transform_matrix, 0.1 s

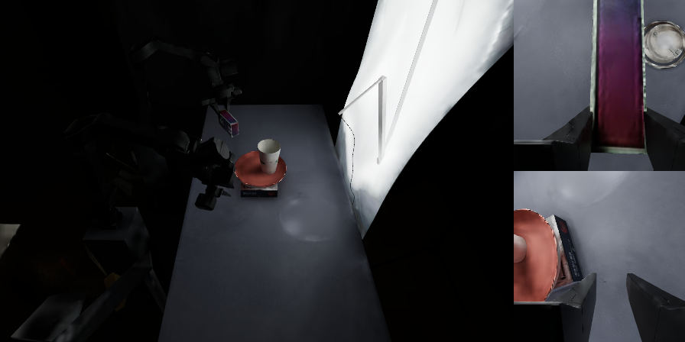R 417 -231 147, 50 17 -85, -32 -87 -37, 24. L 358 214 139, 24 -36 -90, -83 -55 0, 30. Camera 520 -871 849, -2 72 -69, 100 2 -1
right matrix: 0.803 -0.319 0.504 0.417 -0.456 -0.873 0.174 -0.231 0.384 -0.369 -0.846 0.147; gripper: 0.024
left matrix: 0.497 -0.833 0.242 0.358 -0.750 -0.553 -0.363 0.214 0.436 -0.002 -0.900 0.139; gripper: 0.030

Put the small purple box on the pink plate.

left matrix: 0.499 -0.832 0.242 0.358 -0.749 -0.555 -0.363 0.217 0.436 0.000 -0.900 0.138; gripper: 0.026
